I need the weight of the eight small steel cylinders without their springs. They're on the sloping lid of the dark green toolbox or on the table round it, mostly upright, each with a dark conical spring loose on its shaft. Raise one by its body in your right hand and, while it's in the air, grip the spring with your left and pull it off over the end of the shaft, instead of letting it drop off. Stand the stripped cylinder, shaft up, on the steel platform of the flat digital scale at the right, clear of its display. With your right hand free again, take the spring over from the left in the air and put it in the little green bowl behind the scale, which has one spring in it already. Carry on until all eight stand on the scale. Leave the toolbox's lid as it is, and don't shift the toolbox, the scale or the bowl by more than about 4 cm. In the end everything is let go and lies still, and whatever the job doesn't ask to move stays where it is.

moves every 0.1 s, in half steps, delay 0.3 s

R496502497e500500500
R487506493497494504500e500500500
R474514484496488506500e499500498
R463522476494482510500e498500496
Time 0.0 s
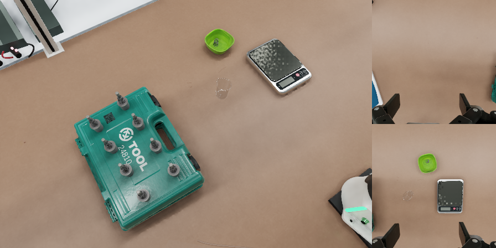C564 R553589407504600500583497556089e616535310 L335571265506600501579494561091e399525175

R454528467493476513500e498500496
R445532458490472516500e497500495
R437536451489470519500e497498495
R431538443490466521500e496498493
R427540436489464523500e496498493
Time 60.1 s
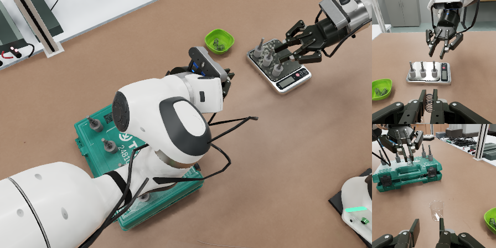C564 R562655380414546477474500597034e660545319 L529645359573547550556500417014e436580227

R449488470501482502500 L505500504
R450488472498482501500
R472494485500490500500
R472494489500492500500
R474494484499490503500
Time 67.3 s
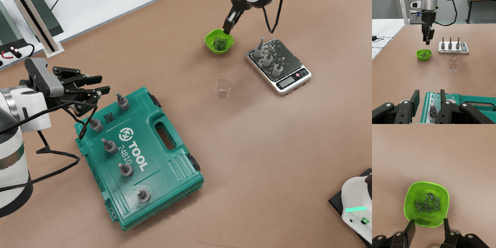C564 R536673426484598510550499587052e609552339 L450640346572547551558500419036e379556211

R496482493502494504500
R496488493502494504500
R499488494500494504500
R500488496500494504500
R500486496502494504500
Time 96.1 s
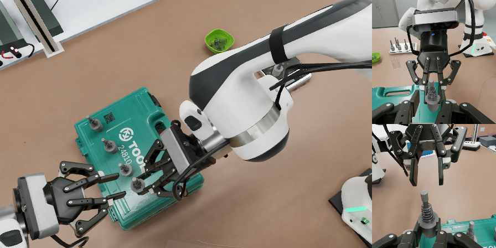C564 R472647285419547465460500592026e602537301 L467632283581547536541500409036e355553182

L512508505
L525516510502500499500
L532520515504500498500
L531518516503500496500
L518512513
L512506510
L507502505501500502464
L506502504501500502464
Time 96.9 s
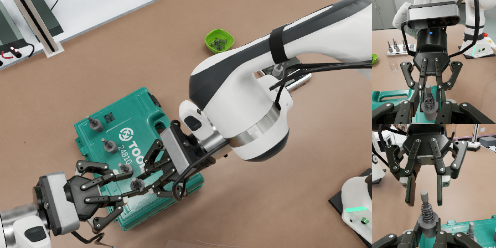C564 R472647285419547465460500592026e602537301 L473636285582545536541500409036e353561191

L502502504500500500467
L499500503502500499478
L499494503502500499485
L498492501500500500486
L498476501500500500486
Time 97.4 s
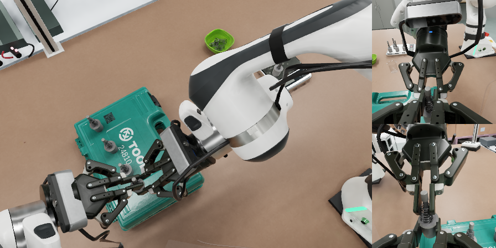C564 R472647285419547465460500592026e602537301 L475637286582545536541500409015e354563193

L497462499
L496446497
L498440496
L498444496
L496454497
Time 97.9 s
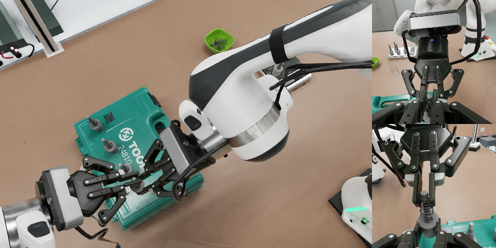C564 R472647285419547465460500592026e602537301 L475630286582544537541501409014e356557190

L497478499
L499492498
hold
hold
hold
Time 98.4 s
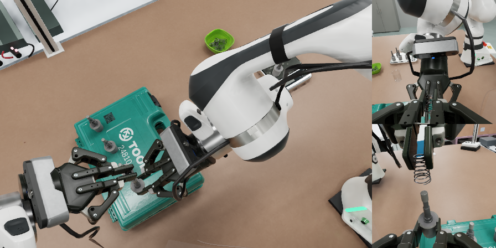C564 R472647285419547465460500592026e602537301 L475621286582545537541501409014e360547181

hold
R499500512e502500504
R499498546502502504490e504500512
R498494598501506506490e507502523
R503492647500510509490e512504537
R516494678502510508490e518506545
R539498700504510507490e525506553
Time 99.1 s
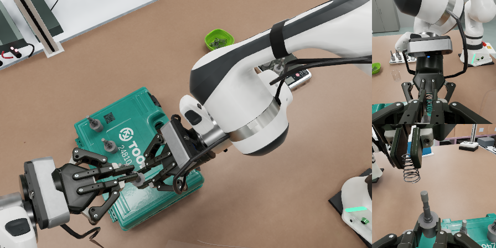C564 R472647292418547466461499592026e603537302 L475621286582545537541500409014e360547182

R565500716504512507490e533508555
R597502722501512506490e544508556
R629508713502512504490e551508552
R658512700501512502490e560508548
R681516675500512500490e566508541
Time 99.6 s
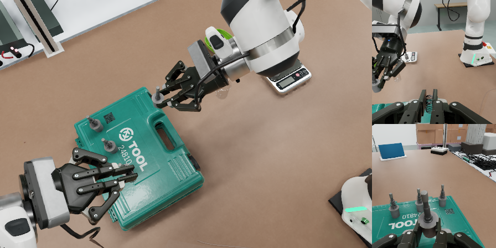C564 R486646350411542479474493596026e612538314 L475621286582545537541500409014e360547182

R698520646497510499490e568510533
R705522616495510496490e571510525
R702522584494508496490e568508515
R690520556494508496490e564508508
R666518530492506497490e555508503
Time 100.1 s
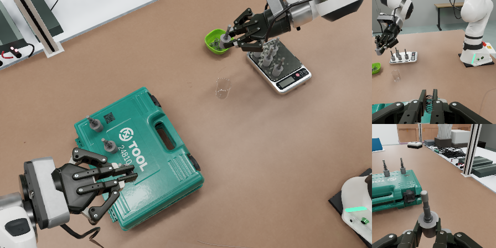C564 R537651395410543490486494599026e628540323 L475621286582545537541501409014e360547182

R635516514492506497490e545506500
R597510505495504498490e532504497
R555506501e520502499
R513502500e507502501
R495500503
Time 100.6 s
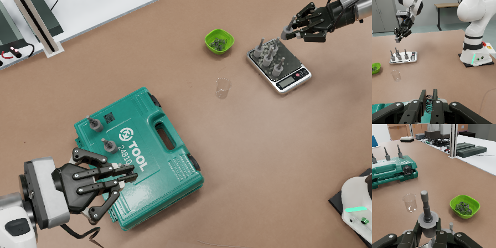C564 R579656403411546494494500600026e641541324 L475621286582545537541500409014e360547181

R497500504
R502500504
hold
hold
hold
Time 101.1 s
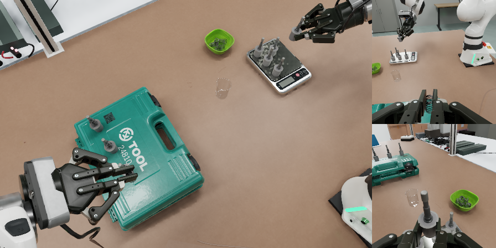C564 R581656403411546494493500600026e643542324 L475621286582545537541500409014e360547182

R499524503 L510506515
R499550503498502501490 L521510528
R499570503 L534516545500498500490
R501570502 L538516553501496502490
R501566502 L539518554501496502490
R500568500 L538518553500496500490
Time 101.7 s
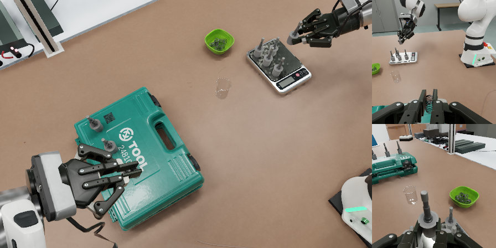C564 R580665403411545494494501600025e646545329 L478622290582545537541500409014e363549188

R501566502 L537518551
R501562502 L537520551500496500490
R501546502 L536520553
R500534500 L540520552500496500490
R500520500501498497514 L538520553498496501490
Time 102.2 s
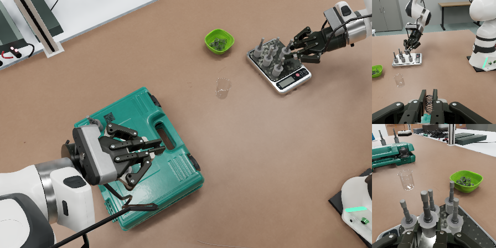C564 R580680403411545494494501600025e652554338 L487626302580545539543500410014e370553202

R500514500501498497509 L538520553499496503490
R500508500500498500509 L538518553501496502490
R503504501 L540520552e551520539
R504492500 L535526552500496500490
R506478499 L538522553498496501490
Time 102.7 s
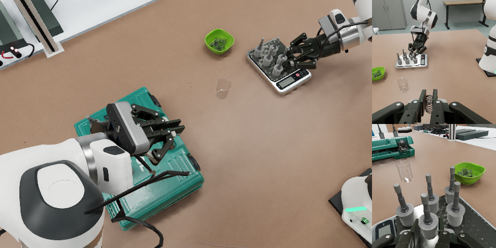C564 R580687403411546494494501600033e654558342 L497630315579546541546500411014e382557213

R510452497 L539520550
R513434495 L538520548499496503490
R509450495 L521514532
R507454496499496498500 L519514524
R507448496500492500500 L515516526
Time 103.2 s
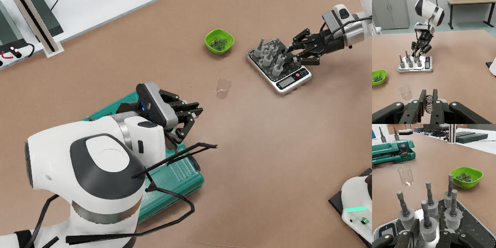C564 R582678404411545493493501600034e653555339 L507634329577546544549500413014e397561220

R515428499500488500500 L523518533500498500490e537520515
R512450496499492498500 L521514523
R491464482499490498500 L523514527
R473460469500486500500 L523518536498496501490
R477458472499488498500 L526516534
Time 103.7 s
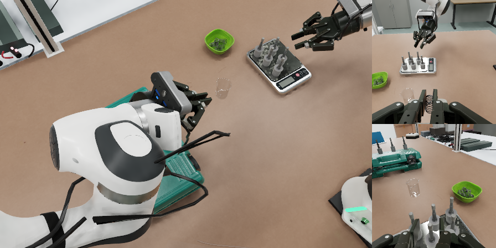C564 R585664404412545488487501599034e648547331 L513637335577546545551500414014e406563223

R468476469499490498500 L533518535
R457494459500490500500 L532522544501498502490
R445496454500488500500 L537524555
R447490457502488499500 L542526552501496502490
R450488458500488500500 L539522550499496503490
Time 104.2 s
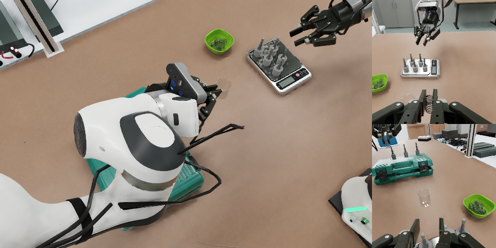C564 R577656397413544479477501597034e644543327 L518639343576546546552499415014e416567225

R450490458500488500500 L537522551499496503490
R449490457500488500500 L533520544
R447490457500488500500 L528520537500498500490
R449490457500488500500 L515516526
R450490458500488500500 L511512517
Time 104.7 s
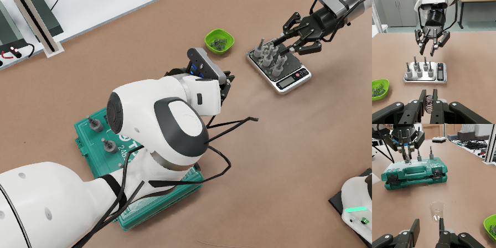C564 R561653385416544467464500593034e637541324 L529643356574547548555500416014e434577226

R449490457501488497500 L507508505
R449490457501488497500 L504508500
R471494474 L502508499
R477498480500496500500 L500508500
R477496478498494501500 L502508499
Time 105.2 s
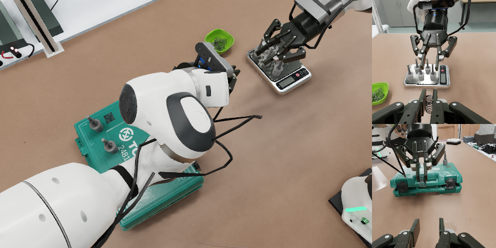C564 R549651374420544458454500589034e632539322 L531645360574546549555499417014e439583227

R466496473500492500500 L502508499
R479498486 L502504499
R487498491500498500500
R489498488
R483498484500496500500
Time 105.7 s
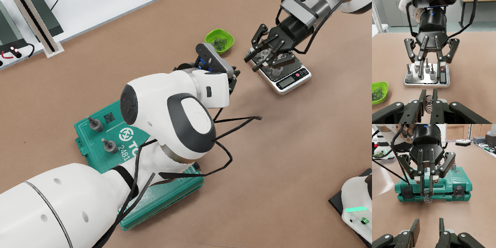C564 R540649368423544453448500585034e629539321 L531645360574547548555499417014e440584227

R486500489
R489500492
R489500492499498498500
R490500489
R490500489502496499500
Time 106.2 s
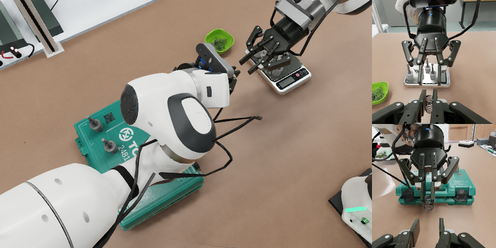C564 R537648365424543451446500584034e628538321 L531645360574547549555499417014e440584226

R495502496
hold
hold
hold
R491508491
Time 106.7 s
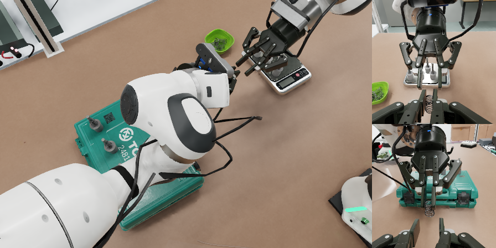C564 R535648363425543450444500583034e627538321 L531645360574547549555500417014e440584226

R479516481
R470518477
R470518481499502498500
R480512488
R485510492
R491506496500500500465
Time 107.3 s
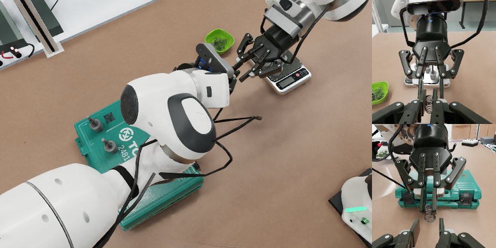C564 R531651359426544450444501583034e627539322 L531645360574547549555500417014e440584226

R492504497500500500465
R495502498500500500469
R497500499500500500479
R497500499500500500482 L502500499500498500522
R497500499500500500482 L502500499500498500522
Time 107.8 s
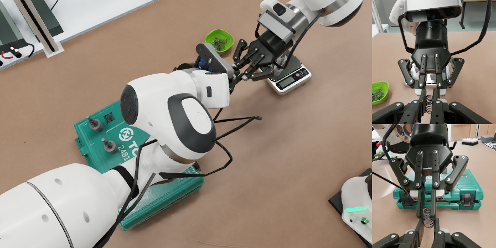C564 R528652358426544450444501583017e626539323 L531646360574547549555500417014e440584226

R505504504500500500482 L502500499500500500522
R512510510 L498502501501500502513
R523518527503496496490 L496502502
R527524540507492492490
R519524555512488483490 L486498487
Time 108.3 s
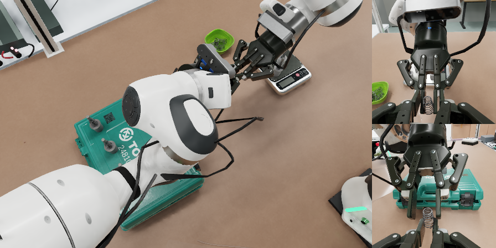C564 R529653359426544450444501583017e627540324 L531646360573547549556500417036e440583226

R510524560516484478490 L468498476
R503522563518482478490 L452496459
R506524564516484478490 L447494453
R507526566514484479490 L446496451
R505524567517484480490 L449498452
